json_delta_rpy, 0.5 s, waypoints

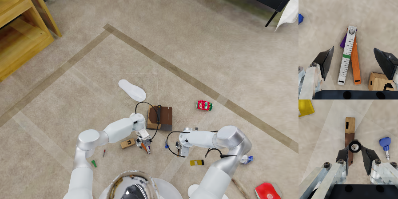R 373 -279 82, 0 1 -100, 17 99 1, 21. L 395 -34 77, -29 -18 -94, -51 86 0, 69. Camera 80 -30 1531, 43 -2 -90, -1 -100 2

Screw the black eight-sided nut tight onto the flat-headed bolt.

{"right": {"position": {"x": -0.1, "y": -0.2, "z": 0.0}, "grip": 0.00}, "left": {"position": {"x": 3.0, "y": -7.4, "z": -29.2}, "rotation": {"roll": 1.0, "pitch": -1.9, "yaw": -8.5}, "grip": 0.63}}
